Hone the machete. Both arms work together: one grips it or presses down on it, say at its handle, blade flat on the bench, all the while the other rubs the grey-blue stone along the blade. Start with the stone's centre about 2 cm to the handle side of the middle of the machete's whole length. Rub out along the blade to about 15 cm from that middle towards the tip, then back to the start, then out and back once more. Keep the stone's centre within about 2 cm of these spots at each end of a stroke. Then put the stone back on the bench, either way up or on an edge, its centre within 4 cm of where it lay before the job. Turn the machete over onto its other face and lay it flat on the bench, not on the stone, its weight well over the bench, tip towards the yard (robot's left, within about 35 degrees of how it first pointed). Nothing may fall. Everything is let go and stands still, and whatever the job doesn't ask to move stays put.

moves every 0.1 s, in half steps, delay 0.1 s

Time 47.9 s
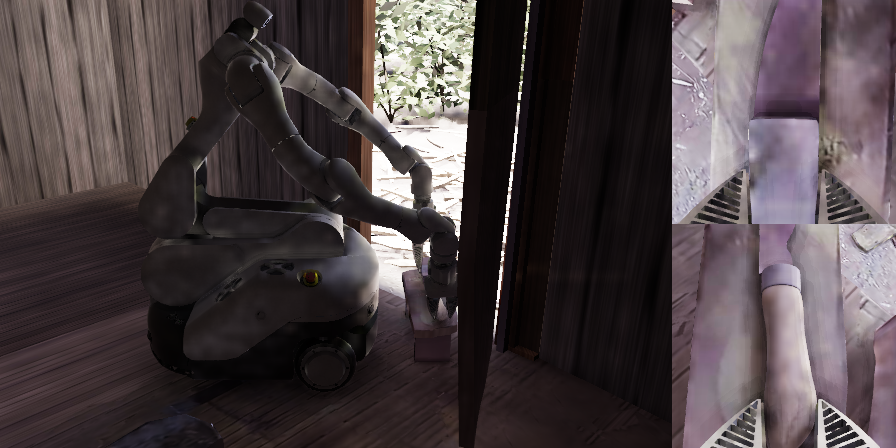C519 R579717664509592539600492497037e491606614 L578716741513599496401513501051e512573770 E500539

L492504476496500502500
L494500468
L496498468494500500500
L496500474
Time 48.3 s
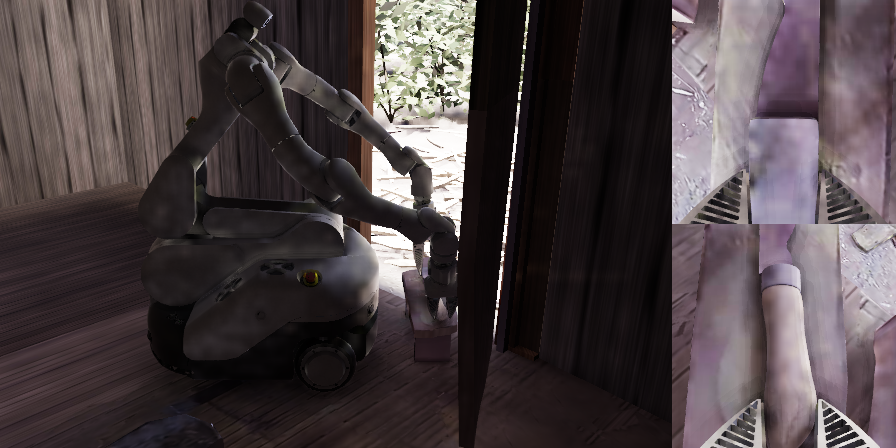C519 R579717664509592539600492497037e491606614 L578716736513599494401513501051e511574769 E500539

L496500476
L496500470496500502500
L496498464494500502500
L498498468494500500500
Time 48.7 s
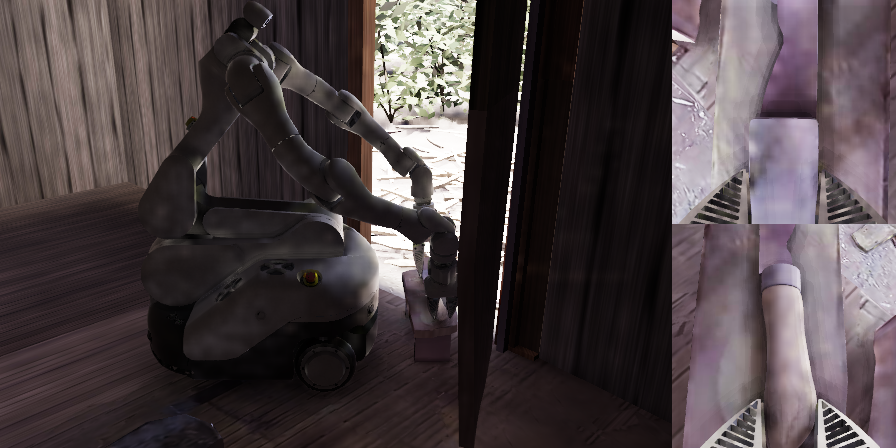C519 R579717664509592539600492497037e491606614 L578715731513599492401513501051e512574768 E500539

L496500474
L496500474496500502500
L496498474496500502500
L498498474
